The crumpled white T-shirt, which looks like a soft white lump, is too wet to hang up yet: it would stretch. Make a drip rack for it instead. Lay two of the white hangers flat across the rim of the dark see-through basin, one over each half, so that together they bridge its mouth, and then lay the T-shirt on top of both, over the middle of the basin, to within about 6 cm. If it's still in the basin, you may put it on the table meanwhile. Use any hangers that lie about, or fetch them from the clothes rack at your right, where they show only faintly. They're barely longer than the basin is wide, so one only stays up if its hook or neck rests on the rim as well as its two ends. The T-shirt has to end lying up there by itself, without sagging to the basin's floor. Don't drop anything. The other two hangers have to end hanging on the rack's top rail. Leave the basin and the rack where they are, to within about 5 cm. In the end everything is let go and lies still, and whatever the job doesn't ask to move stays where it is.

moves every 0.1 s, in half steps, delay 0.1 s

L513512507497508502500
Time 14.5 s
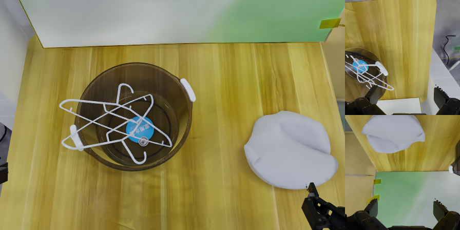C568 R583670279505553584400502505088 L399673290502589545400499506087

L525522516494514505500
L555546531487530510500
L572562543484540512500
L593578554480554516500
L601586558478558517500
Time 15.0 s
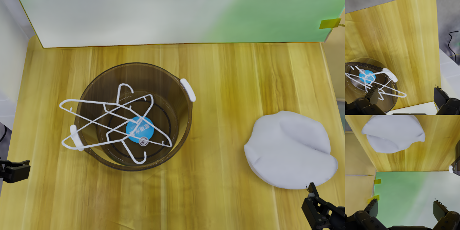C568 R583670279505553584400502505088 L410682296505593537404494527087

L607588559478560520500
L607588559478560520500
L604588558479560519500
L607590559479560519500
L606592557481560518500
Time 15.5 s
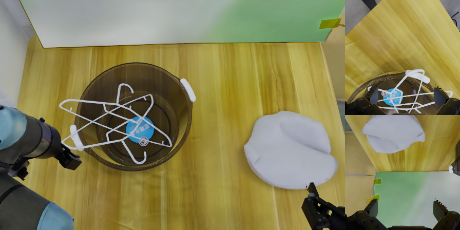C568 R583670279505553584400502505088 L433703309503598518428490569087

L606592557481560518500
L604592556481560518475
L604592556482560516475
L603594554482560516460
L603594554482560516460
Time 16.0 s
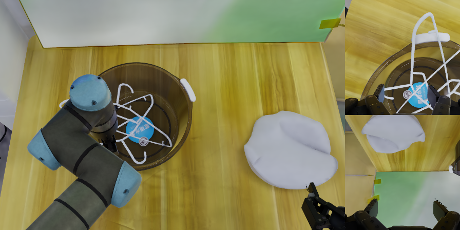C568 R583670279505553584400502505088 L457724322494600503470495595066

L595586547484556515467
L587580544487552513479
L561560533489538509493
L547544524492526506500
L521520511497512502500
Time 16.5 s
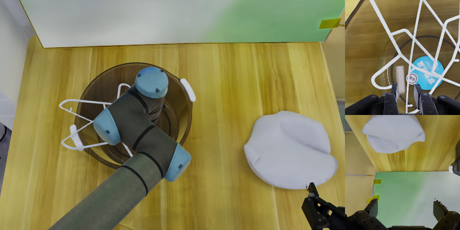C568 R583670279505553584400502505088 L476742332484599496509505599030

L511508504
hold
hold
hold
L496512501
L492524499503500500500
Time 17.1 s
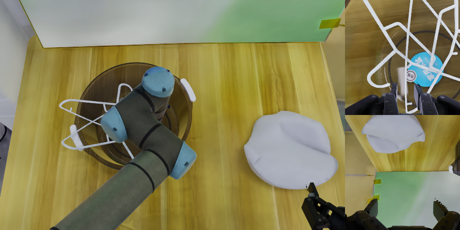C568 R583670279505553584400502505088 L478744333483598496513506599030

L484552499
L479570499504500499500
L482574499
L483568498
L490552500500500500470
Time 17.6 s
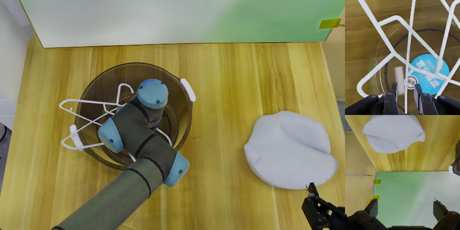C568 R583670279505553584400502505088 L475756332484599499513503599030

L492542499500500500470
L494522499500500500471
L497512500501500502487
L497504500498500501495
L499504498498500501495
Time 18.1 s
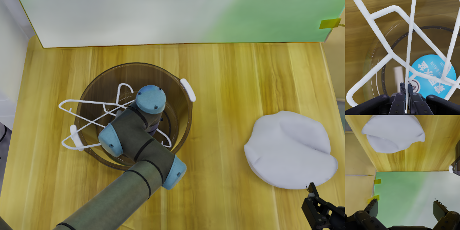C568 R583670279505553584400502505088 L474762332484599499513503599005

L499504498498500501495
hold
hold
hold
hold
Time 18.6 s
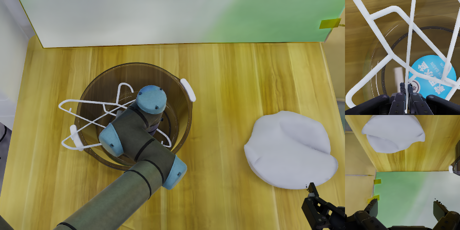C568 R583670279505553584400502505088 L474762332483599499513503599005

R489508506497496505500 L499488498
R477518510491492512500 L499472498
R453538524483486526500 L500444500
R436550532476482534500 L504424502
R411566549466478541500 L503394500
R401572555459478542500 L501376502
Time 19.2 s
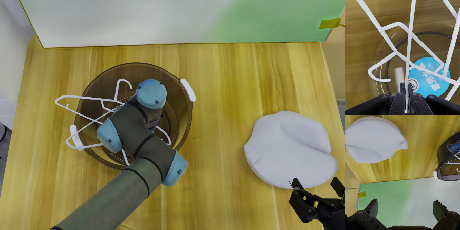C568 R572679285485564575402482495088 L474750332483598499513504599005

R391574565455484540500 L501360502
R389572566454490536500 L501360502
R387570570452496530500 L499380498
R389568569453500527500 L497400500
R387566570453506521500 L489436493500500497495
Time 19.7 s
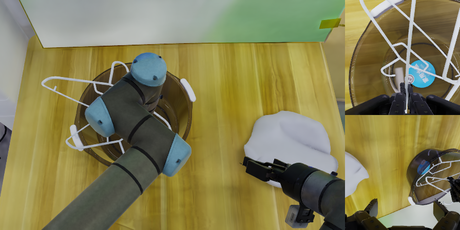C568 R549694299460578549411455499088 L474723332483598499513504599005

R389566569455508517500 L484456490
R387564573455510514500 L459480471498502491495
R389564572456512512500 L440490458497502490495
R389566572457516510500 L411494438499504483495
R389566569458518508500 L399494429501504479495
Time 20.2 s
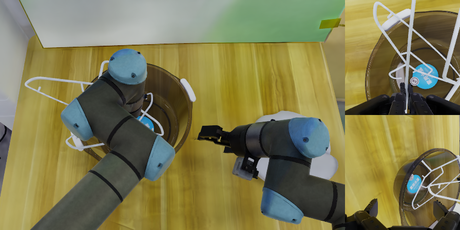C568 R520711316452585520419448526088 L463716325489599498515504599005

R389568572459520506469 L386490419503506475495
R389568569460520504469 L388490418506504475495
R389570569461522502460 L389490417509504475495
R388570567461522502460 L389490417510504474495
R388570567464524503471 L389496417510504474495
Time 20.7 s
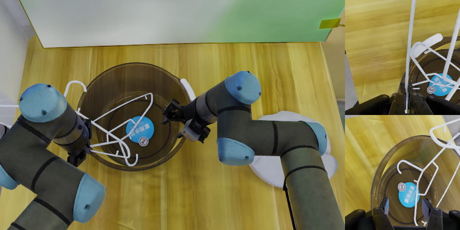C568 R497725331451587502426457552052 L440715308507600502518497598005

R388570565464524503480 L389502417510502474495
R397564560467524500495 L391516415509502475495
R406558555470522501500 L392524417507500477495
R431542541478516502500 L405530424505500481495
R449530529486512501500 L416532434505498484495
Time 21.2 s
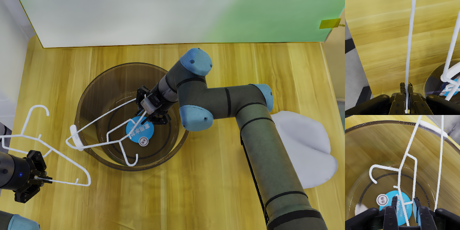C568 R474739345449585489438473574027 L415718289526596509518486597005

R477514513493504501500 L442524452504500489495
R489506506 L457518465504498492495
L481508485
L491502495
hold
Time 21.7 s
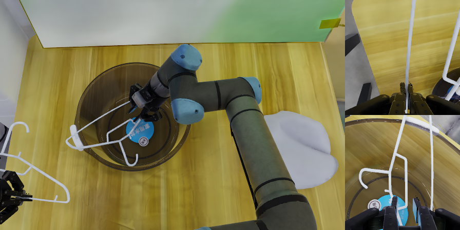C568 R469742347448584486441476577027 L404723280533594511516483597005

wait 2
R490512497
R479522493500500503500
R462544487499498508500
R451560483499496511500
R448566482499496508500
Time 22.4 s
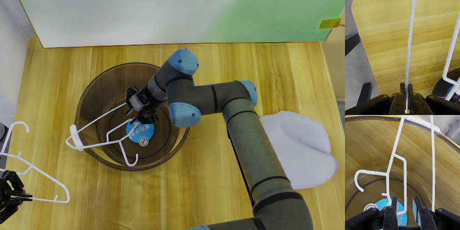C568 R465747346446583486441475577027 L404723280533594511516483597005

R455560484
R466546489498500501472
R475536491500500500472
R488518494500500500473
R495508497500500500488
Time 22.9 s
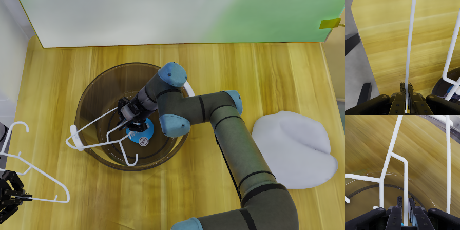C568 R456758344443581485441473576006 L404723280533594511516483597005

R499506496497500500494
R499506496499500498494
R500506497500500500494
R500506497
R502504496
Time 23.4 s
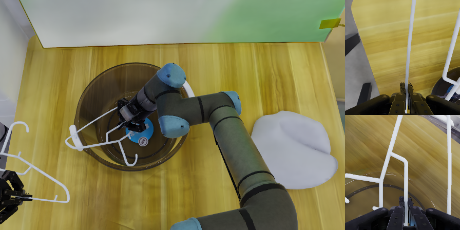C568 R456758344443581485441472576006 L404723280533594511516483597005

R502504496
R502504496
R502504496
R502504496
R502504496
R502504496
R502504496
R502504496
R502490496
R502476496
R500446497
R498424501
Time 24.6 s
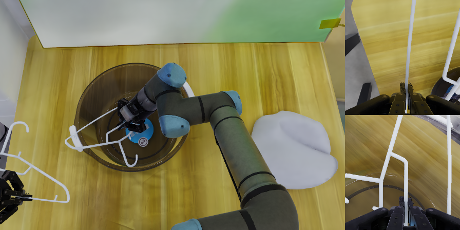C568 R456755343443581485441473576006 L404723280533594511516483597005

R498392501
R500374500
R500356500
R500356500
R500372500
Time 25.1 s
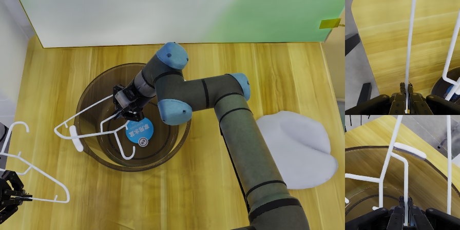C568 R456727344443581485441473576006 L404723280533594511516483597005

R499390498
R500426497498502497494
R500446497496504495494
R504478492491512492494
R506496488487520487494
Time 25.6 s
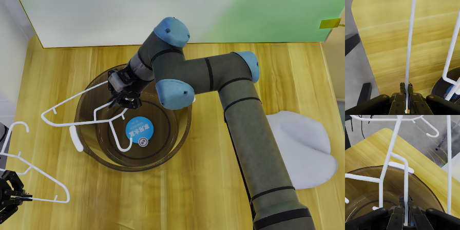C568 R457711343445582484443476578006 L404723280533594511516483597005

R508512481480532478494
R508520478476538473494
R510522477474544470494
R512520476474548470494
R510518474474550467494
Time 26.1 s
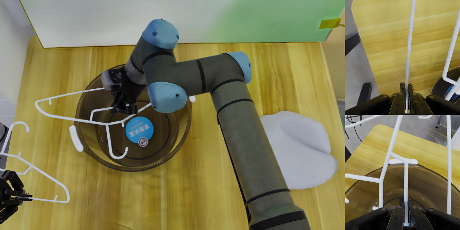C568 R459715339458589483467502594006 L404723280533594511516483597005

R510514474475550468494
R511516471475548468494
R512520470475548468494
R511526469474548467494
R513530467474550467494
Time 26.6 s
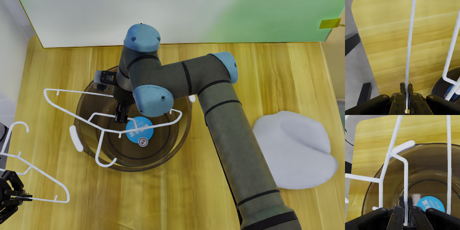C568 R462720332474594478510525596006 L404723280533594511516483597005

R512530470478546472494
R511528471480540475494
R508520478485528481494
R506516482489520486494
R502506493497510492494
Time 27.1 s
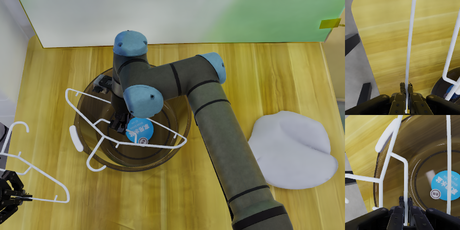C568 R464725327484594470540534585006 L404723280533594511516483597005

R499504496
hold
hold
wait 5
R500512500
R500524500500500503494
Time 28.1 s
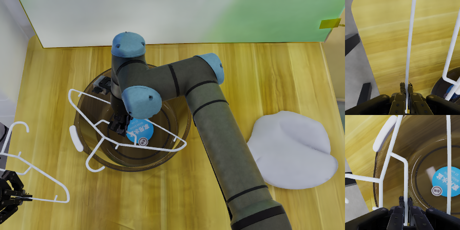C568 R464726326485594470544533584006 L404723280533594511516483597005

R499542498
R499550498500500503494
R499544498
R499534498500502503494
R500524500500502503522
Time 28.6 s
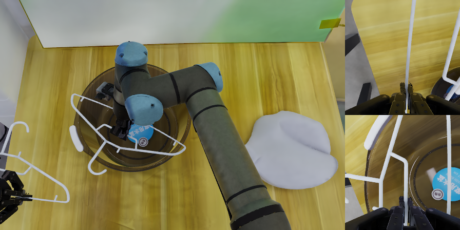C568 R464734326484594470543534584006 L404723280533594511516483597005

R500522500498500501522
R501510502500500500522
R501506502500500500512
hold
hold
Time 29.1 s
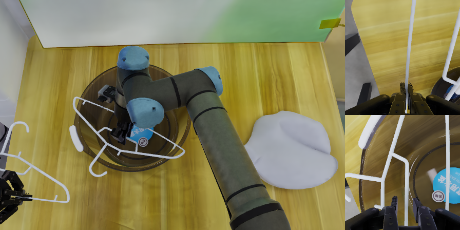C568 R464738326483594470543535583028 L404723280533594511516483597005

hold
R504482505
R506466511
R510432520
R512410526
R516408523 L516500510500504500495
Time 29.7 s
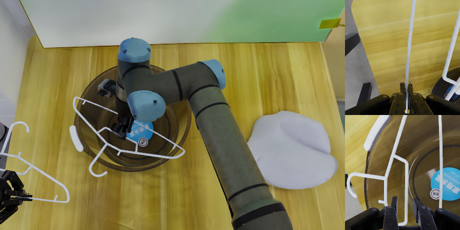C568 R465730328483594470544535583028 L404723280533594511516483597005

R516422520 L529498521
R527454512498506497500 L560498544497510500495
R536476507498512494500 L577496559497512500495
R568498500495526491500 L603498577497518500495
R592502497496534488500 L610498582499518498495
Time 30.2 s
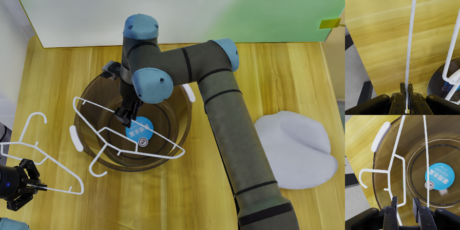C568 R471717331483594470549534580028 L415722288534594508522484596005

R623512495496546485500 L619500587498516501495
R635516491498550484500 L619500587498514501495
R645516488501556484500 L620500586500512500495
R644514486501556484500 L620500586500512500495
R644512486502556486500 L619500585500510500495
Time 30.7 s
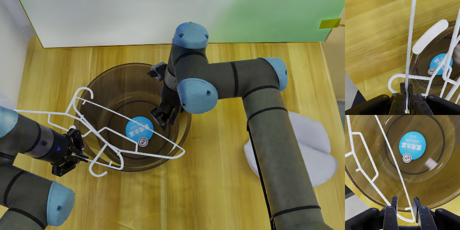C568 R500719330483595475578528555028 L442722308535594503533484593005

R644512486503554485500 L619502585500510500495
R646510485506556485500 L619502585500508500495
R643510485506556485500 L621502583500506500495
R646512485505556486508 L621506583
R645514484505556486508 L621510583500504500495
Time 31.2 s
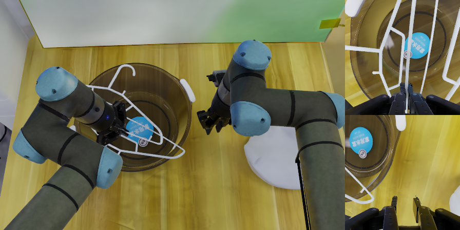C568 R536722326486598486598516512028 L472722329535594501539484590005

R645514484506556485531 L610512576
R643514482506556485523 L600514566
R645518481506556485525 L573514547
R644520479506556485513 L554514534
R632516481506550485500 L524508514
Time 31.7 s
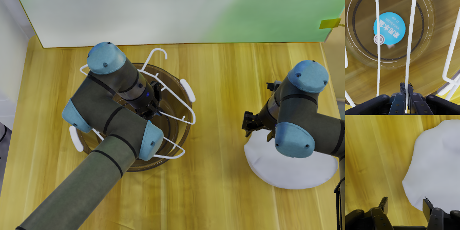C568 R570726322494600496595505468061 L492724343535594501541484590005

R618514482506544488500 L511506504
R586510486504532492500 L500502500
R561508490503524495500
R528504496502512496500
R512502499
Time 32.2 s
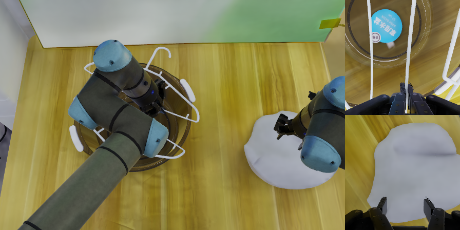C568 R588728319499600500584500446062 L494724344535594501541484590005

hold
hold
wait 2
R500518503 L500514500
R501536504 L498528501
R499574508 L497546502
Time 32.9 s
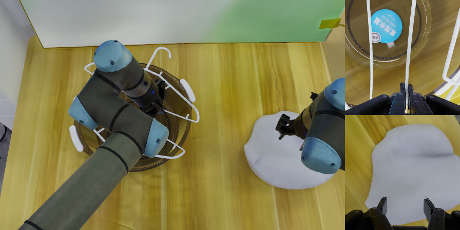C568 R588729320500600500584500445062 L494726344535594501541484590005

R500596510498502501500 L498552504
R499610508 L497546502
R498606504 L498534501
R497584500 L497524500501500502523
R497566500 L500522500501500502523
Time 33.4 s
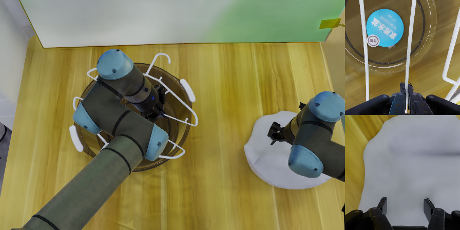C568 R588752321500600500583500445062 L493735345535594501541484590005

R500546500500502500460 L500514500500500500523
R499542498500502500460 L502508499500500500512
R499524498500500500460
R499512498500500500460
R499506498498500501460
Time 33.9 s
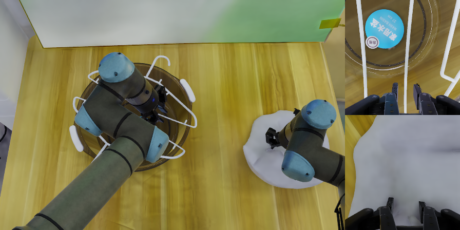C568 R588759322500600500583500444040 L493737345534594502541484590028

R499506498498500501461
R499504498498500501461
hold
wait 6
R500484500 L493484501
R500468500 L486466498
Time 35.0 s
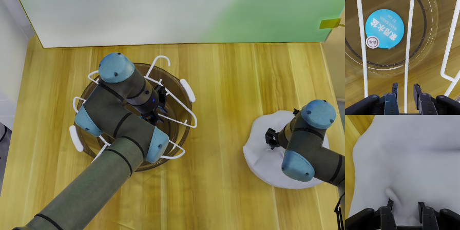C568 R588759321500600499583500444038 L493737345534594502541484590028

R501444502 L474432500
R502430503 L470408501
R500402503 L470404501
R497380502 L476416498
R473364508 L471446485
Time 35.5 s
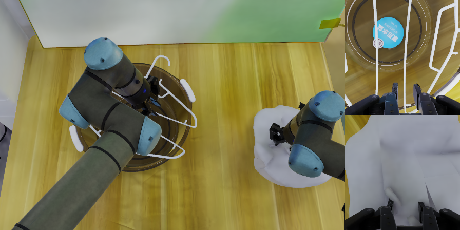C568 R588745321499600499583500444038 L488721344534594502541484590028

R450364511 L465464474
R412386518 L443484443
R391406519 L430490423
R370428522502498499490 L412490401
R368434522 L409486396
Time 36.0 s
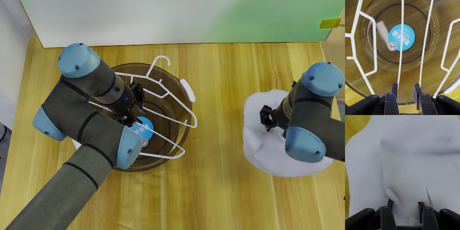C568 R568718325500600499583500444038 L474714331534594502541484590028

R363440523 L405482391
R363442523 L405482391
R375448522 L402482391
R389454521500498500490 L404484393
R420466514 L412488401
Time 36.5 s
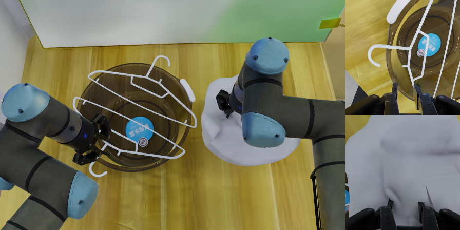C568 R539706329500600499583500445038 L452710305534594502541483590028

R440474511 L423492411
R474486505 L444494435
R488492504 L459494454
L481498479
L491500492
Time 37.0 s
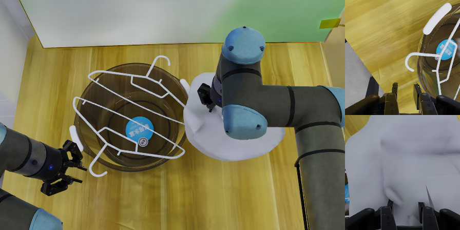C568 R531703331500600499584500445038 L441708291534594502541483590028

hold
hold
R487486503
R474474505
R443454509
R425444511
